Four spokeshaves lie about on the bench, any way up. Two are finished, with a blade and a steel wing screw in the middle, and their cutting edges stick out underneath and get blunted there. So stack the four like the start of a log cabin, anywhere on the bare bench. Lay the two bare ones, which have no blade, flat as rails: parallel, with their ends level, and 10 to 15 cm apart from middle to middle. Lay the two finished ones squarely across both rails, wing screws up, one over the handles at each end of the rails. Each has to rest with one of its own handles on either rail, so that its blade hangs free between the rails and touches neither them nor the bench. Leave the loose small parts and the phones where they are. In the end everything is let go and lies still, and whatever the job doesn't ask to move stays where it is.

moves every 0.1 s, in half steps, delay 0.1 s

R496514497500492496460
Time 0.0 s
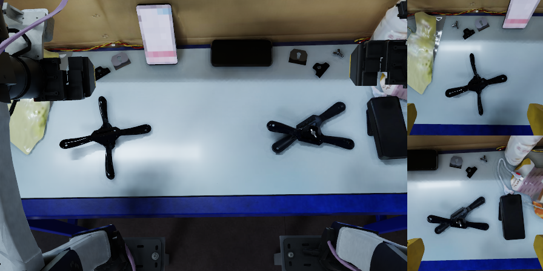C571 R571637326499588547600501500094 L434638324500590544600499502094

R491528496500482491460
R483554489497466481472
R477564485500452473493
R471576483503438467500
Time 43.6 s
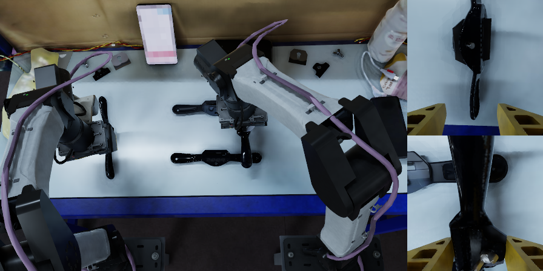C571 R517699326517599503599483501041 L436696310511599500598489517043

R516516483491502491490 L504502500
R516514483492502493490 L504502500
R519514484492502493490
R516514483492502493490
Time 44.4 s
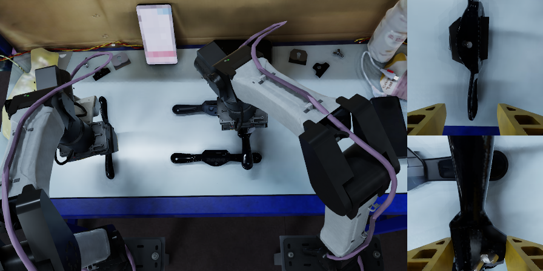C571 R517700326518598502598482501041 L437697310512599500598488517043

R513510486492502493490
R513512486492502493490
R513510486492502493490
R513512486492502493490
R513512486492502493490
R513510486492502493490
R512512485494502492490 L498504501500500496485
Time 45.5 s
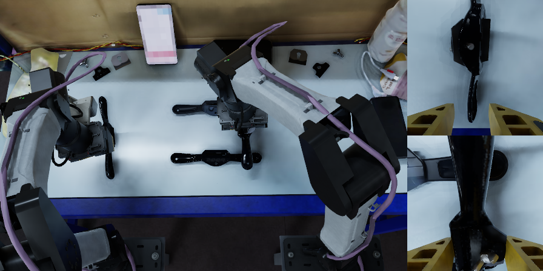C571 R517700326518598502598482500041 L436697310516599502597484519029

R512520487495502489490 L504524503498506483500
R513520486495502489490 L505522504500506482500
R513520486495502489490 L506524504500506487500
R516520487495500489490 L508524503500506491500
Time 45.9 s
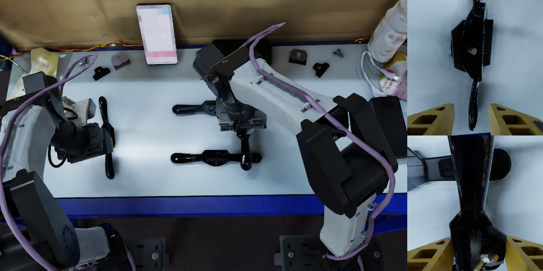C571 R517701325518598501598482500041 L436701310524597502595476520029

R516522487495500489490 L510524502500506496500
R516522487495500489490 L510524502
R516522487495500489490 L509524504
R516520487496500488490 L509524504
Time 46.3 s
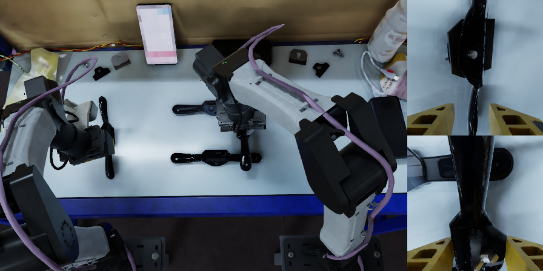C571 R517702325518598501598482500041 L436703310525597502595475519029

R516520487496500488490 L509524504
R517520489495500489490 L511524503
R517520489495502489490 L513526503
R517520489495502489490 L510522502
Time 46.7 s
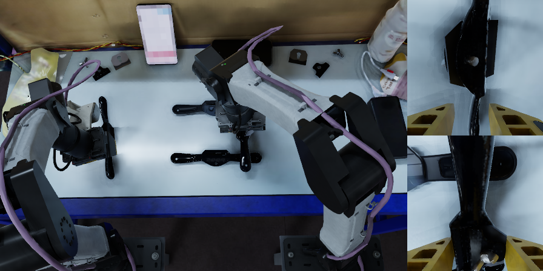C571 R517703325518598501598482500041 L437706310525597502595475518029

R517518489495502491490 L508516503
R517516489495500491490 L506510504
R519516488495500491490 L507508501
R517514489495500491490 L508508498
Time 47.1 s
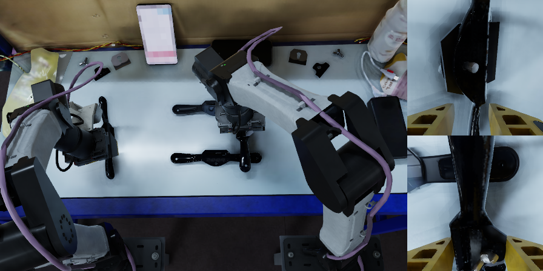C571 R517704325518598501598482500041 L437707311525597503595475518029

R517512489495500489490 L508508498495502496500
R517512489495500489490 L508508498494502496500
R517512489495500489490 L508508498494502496500
R517512489495500489490 L506506499
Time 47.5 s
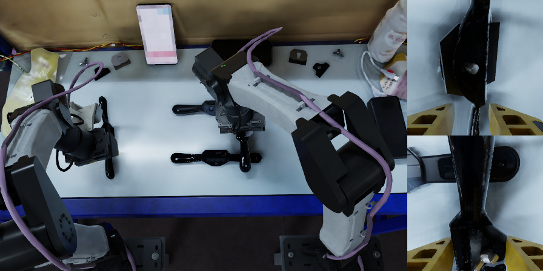C571 R517704325518598501598482500041 L437708310525597502595475518029

R517512489495500489490 L506504499
R517512489495500491490 L506504499
R517508489495502491490 L507504501
R515506490496502493490 L507504501
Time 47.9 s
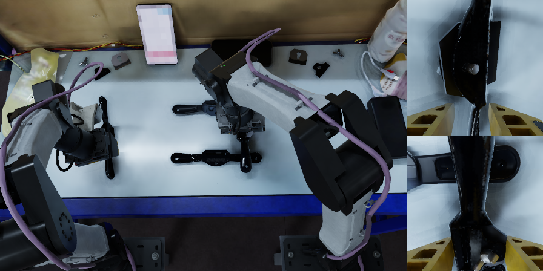C571 R517705325519598501598481500041 L437708310525597502595475518029

R512504492496502493490 L506504499
R512504492497500495490 L506504499
R512504492497500495490 L506504499
R512502492497500495490 L506504499
R512502492497500495490 L506504499
R510502493497500495490 L504502500
R510502493497500495490
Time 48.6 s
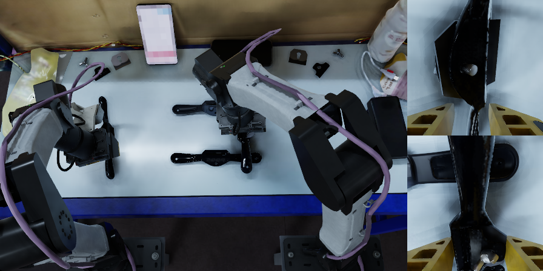C571 R518705325520598500598480500041 L438709310526597501595474518029

R512502492497500495490 L501498502
R510502493497500495490 L501496502
R510502493497500495490 L502496504
R512502492497500495490 L501496502
R510502493 L501496502
R510502493497500495490 L499496503
R510502493497500495490 L499496503
R510502493497500495526 L499496503500500500471
R510502493497500495526 L499496503500500500471
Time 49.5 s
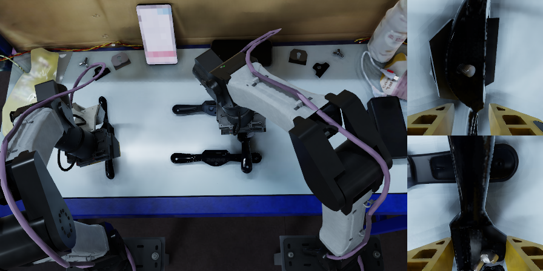C571 R518705325520598501598480500041 L438709310527596500595474518020

R510502493497500495524 L499496503500500500488
R505502493 L494498501500500504490
R504504494 L494498501500500504490
R502504495 L494498501500500504490
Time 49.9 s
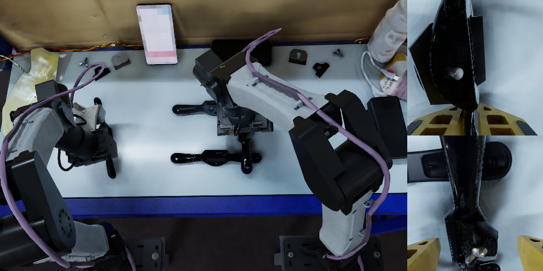C571 R519705324523597500597477500066 L439709310528596501594472518010

R500504496 L494498501
R500504496 L494480501
R500504496 L494460501
R500504496 L496448505513510509490
R500504496 L495442512531520513490
R500504496 L498442519548532518490
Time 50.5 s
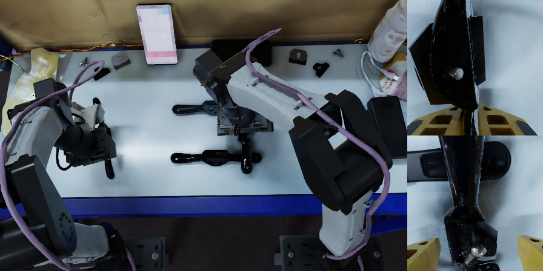C571 R519705324523597500597477500066 L439705310527596501595474517010

R500504496 L502450521554542522490
R500504496 L507464528557548525490
L508468538563550526490
L508466550568550528490
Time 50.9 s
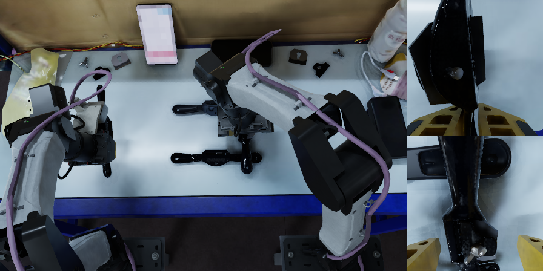C571 R519705324523597500597477500066 L440699310521596518598480494010

L508462559571550529490
L509458567574550527490
L512454572576552526490
L516450575578554525490
